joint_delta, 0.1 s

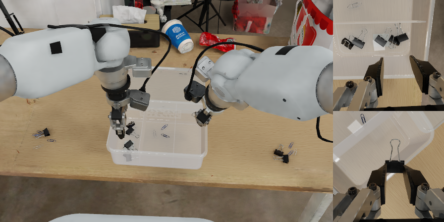R joints 70 80 -128 85 123 -29 -12, 622 -104 125, 35 11 -93, 74 -64 20, 24. L joints -55 -75 106 -65 -56 31 66, 590 116 111, 0 0 -100, -100 -2 0, 35. Camera 8 -15 865, 66 1 -75, 4 -100 1

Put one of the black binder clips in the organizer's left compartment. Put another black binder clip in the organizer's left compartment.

R488514538508526504555476 L492521511513498508512501
